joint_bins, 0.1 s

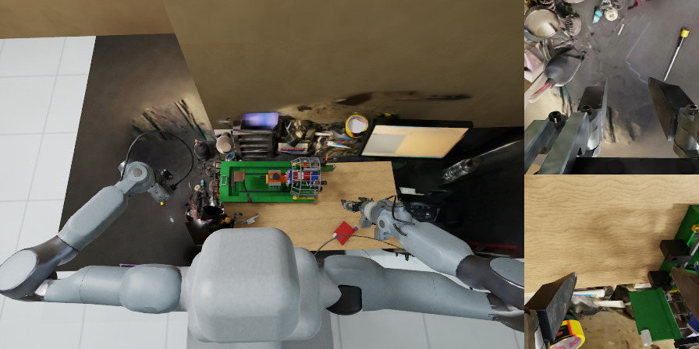R joints -43 -17 -41 122 -85 9 -5, 296 -395 291, 44 18 -88, -13 98 14, 79. L joints -22 -4 70 -120 25 -12 66, 383 363 356, 24 3 -97, -59 79 -13, 34. Camera 60 -28 1460, 29 0 -96, -3 -100 -1

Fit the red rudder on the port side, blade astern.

128 128 125 137 149 119 107 202 135 130 134 131 143 129 115 89
